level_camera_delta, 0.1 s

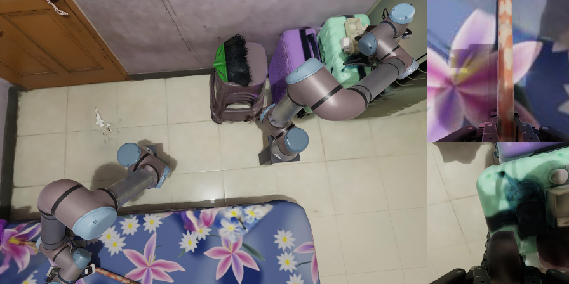R 802 1043 619, 36 93 -6, 15 0 99, 36. L -670 1304 -364, -19 98 7, 34 0 94, 21. Camera 1824, 0 98 20, 100 0 0

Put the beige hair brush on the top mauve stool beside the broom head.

R500497500500500499464 L500501500500500500479
